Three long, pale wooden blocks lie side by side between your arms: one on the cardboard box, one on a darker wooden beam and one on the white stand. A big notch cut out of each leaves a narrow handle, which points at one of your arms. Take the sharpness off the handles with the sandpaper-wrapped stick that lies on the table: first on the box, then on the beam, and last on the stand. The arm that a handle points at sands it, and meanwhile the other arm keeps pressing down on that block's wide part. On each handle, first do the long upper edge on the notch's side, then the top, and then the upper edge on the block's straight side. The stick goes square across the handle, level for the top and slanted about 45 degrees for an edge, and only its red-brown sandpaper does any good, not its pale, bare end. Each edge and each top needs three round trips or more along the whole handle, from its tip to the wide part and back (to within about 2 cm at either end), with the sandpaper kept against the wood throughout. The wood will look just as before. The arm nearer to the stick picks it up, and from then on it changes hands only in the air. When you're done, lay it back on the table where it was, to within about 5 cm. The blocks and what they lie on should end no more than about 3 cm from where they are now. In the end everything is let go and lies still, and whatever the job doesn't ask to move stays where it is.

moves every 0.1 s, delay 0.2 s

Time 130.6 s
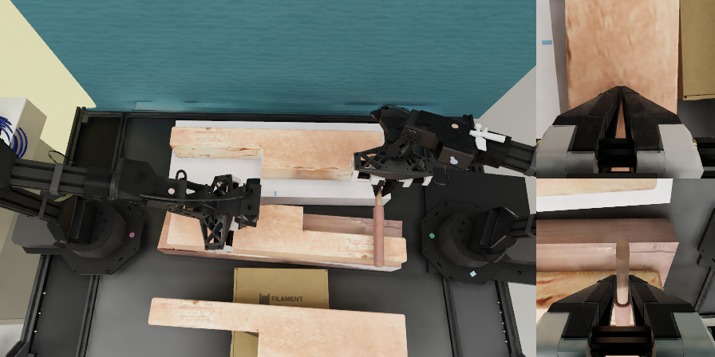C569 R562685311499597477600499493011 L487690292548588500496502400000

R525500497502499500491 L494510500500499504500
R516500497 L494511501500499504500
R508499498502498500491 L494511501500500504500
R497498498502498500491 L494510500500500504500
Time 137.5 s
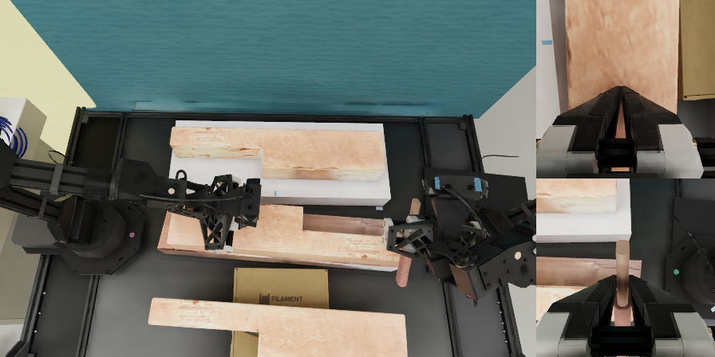C569 R566661290505578562600497497011 L487690292548588500496502400000

R510502507504502501491 L494511500500500504500
R512502508503501501491 L494511501500499504500
R512503507503501501491 L494511500500499504500
R508501505 L493511501500499504500
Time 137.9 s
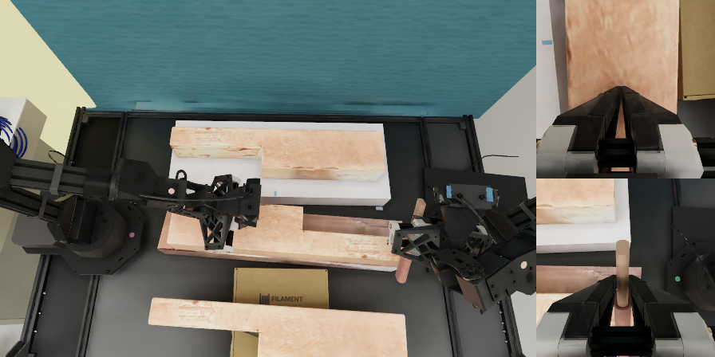C569 R569661291504575566600498496011 L487690292548588500496502400000

R504500504 L494511500500500504500
R502499504 L494511500500500504500
R501499504 L494511501500499504500
R500498503 L494511501500499504500
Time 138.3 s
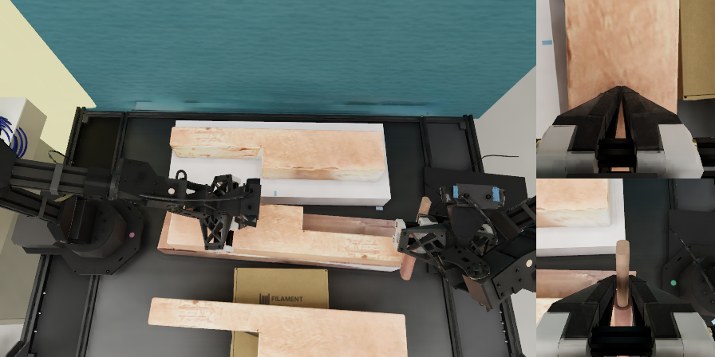C569 R571662292504575567600498496011 L487690292548588500496502400000

R500498502 L494511500500500504500
R500498502 L494511500500500504500
R500498502 L494511500500499504500
R500498502 L494511500500499504500
R500498502 L494510500500500504500
R500499502 L494510500500500504500
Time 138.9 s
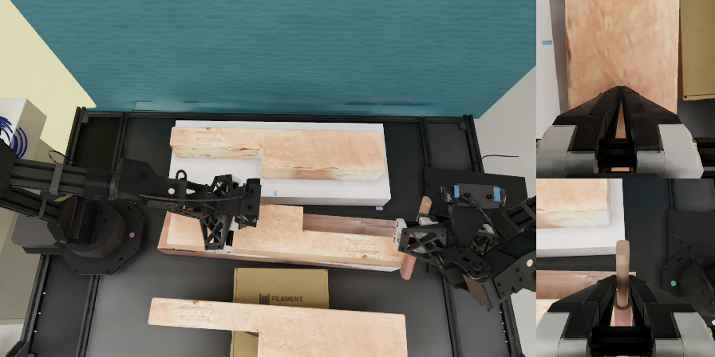C569 R571662293503574567600499495011 L487690292548588500496502400000

L494510500500500504500
L494511500500500504500
L494511500500500504500
L494511500500500504500
L494511500500499504500
R497499499502500500491 L494510500500500504500
R494499497504500500491 L494510500500500504500
R485499498503500500491 L494511500500500504500
R476499499 L494510501500499504500
R466500500 L494510500500500504500
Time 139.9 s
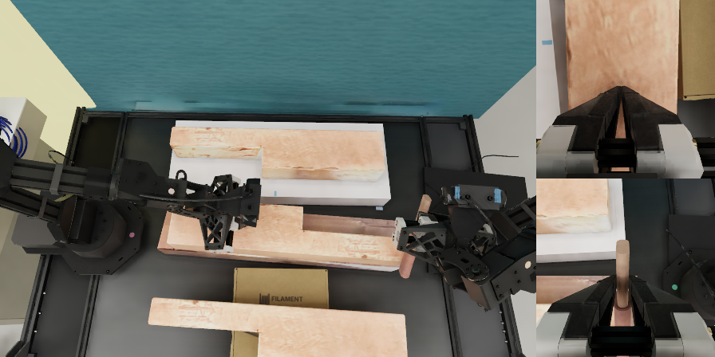C569 R570661293504571570600500495010 L487690292548588500496502400000

R460501502 L494510500500500504500
R454501503 L494511500500500504500
R450501503 L494511500500499504500
R446500504 L494511500500500504500
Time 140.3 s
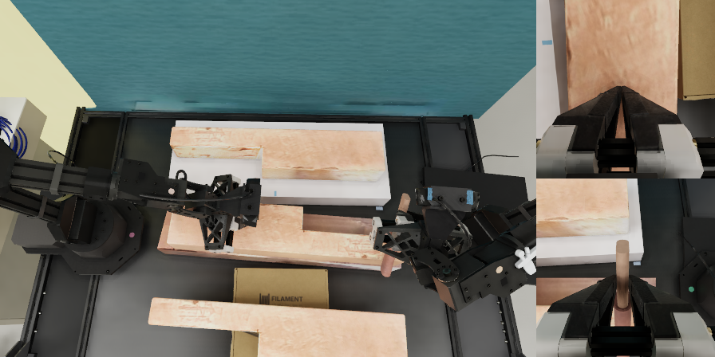C569 R558662294504571570600500494010 L487690292548588500496502400000

R444499503499499500491 L494511500500500504500
R445499503 L494511500500500504500
R446499503 L494511500500499504500
R450498504 L494511501500499504500
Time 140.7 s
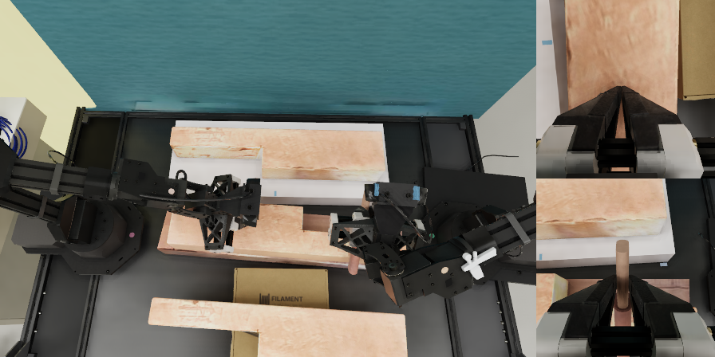C569 R539662295505570571600498494010 L487690292548588500496502400000

R453497503 L494511500500500504500
R461497501 L495510500500500504500
R467496501 L494511500500500504500
R477495501500499502491 L494510500500499504500
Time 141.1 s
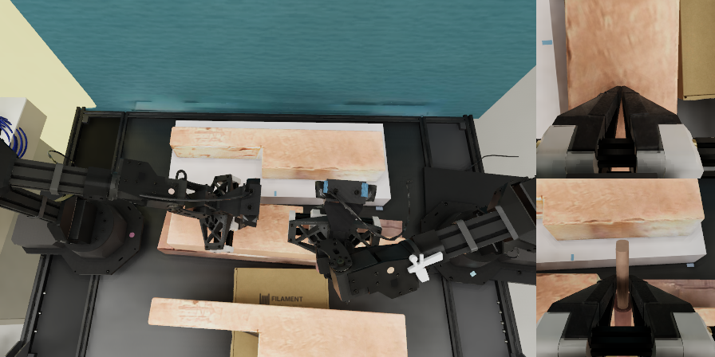C569 R523663297506570571600498494010 L487690292548588500496502400000

R483495500 L494511500500500504500
R494494499501499502491 L494511500500500504500
R501495498501499501491 L495510500500500504500
R512495496 L495510500500500504500
